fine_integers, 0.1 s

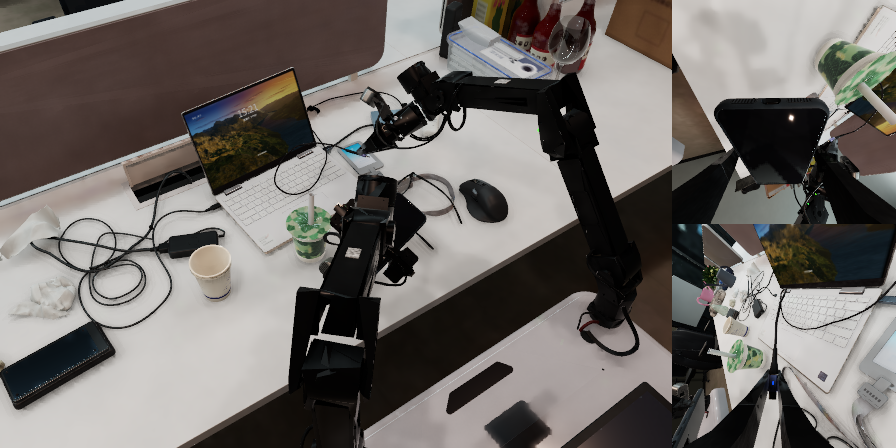R 520 -102 134, 27 81 -52, 45 -59 -67, 10. L 291 33 142, 44 -42 -79, 89 28 35, 80. Camera -248 477 929, 57 -38 -73, -55 -83 0
51984,-10212,13364,-21462,-3689,-5777,1008,29122,3344,14166,15781,19245,-576,8045

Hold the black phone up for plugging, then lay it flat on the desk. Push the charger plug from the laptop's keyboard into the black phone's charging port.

51153,-9385,16035,-20046,-2707,-5568,0,29387,1826,16604,16428,16602,-460,3987
